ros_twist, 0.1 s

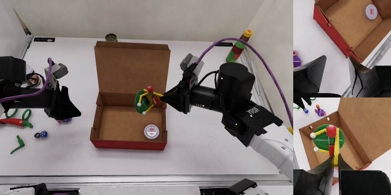R 278 -71 233, 43 86 -27, 87 -47 -14, 7. L 272 218 157, 34 -71 -62, -63 -66 41, 45. Camera -1 5 702, 51 -4 -86, -2 -100 4

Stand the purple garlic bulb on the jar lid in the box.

right_twist: {linear: {x: 0.032, y: -0.127, z: -0.006}, angular: {x: -0.57, y: 0.08, z: -0.06}}
right_gripper: {position: 0.000}
left_twist: {linear: {x: 0.007, y: 0.056, z: -0.059}, angular: {x: 0.35, y: 0.00, z: 0.41}}
left_gripper: {position: 0.049}
